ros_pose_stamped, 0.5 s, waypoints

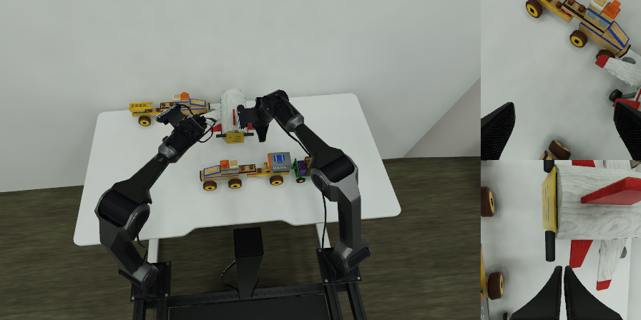R 454 -70 194, 33 18 -93, 94 -1 33, 2. L 419 175 229, 55 22 -80, 56 -81 16, 93. Camera -145 19 1007, 50 -3 -87, -7 -100 -1
right_pose: {position: {x: 0.4535, y: -0.0701, z: 0.1935}, orientation: {x: 0.688, y: 0.701, z: 0.182, w: 0.055}}
right_gripper: {position: 0.0022}
left_pose: {position: {x: 0.4194, y: 0.1746, z: 0.2291}, orientation: {x: -0.900, y: -0.305, z: -0.313, w: 0.016}}
left_gripper: {position: 0.0933}

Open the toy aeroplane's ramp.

right_pose: {position: {x: 0.4547, y: -0.0605, z: 0.1918}, orientation: {x: 0.680, y: 0.707, z: 0.183, w: 0.062}}
right_gripper: {position: 0.0010}
left_pose: {position: {x: 0.4149, y: 0.1941, z: 0.2143}, orientation: {x: -0.900, y: -0.329, z: -0.285, w: 0.004}}
left_gripper: {position: 0.0941}
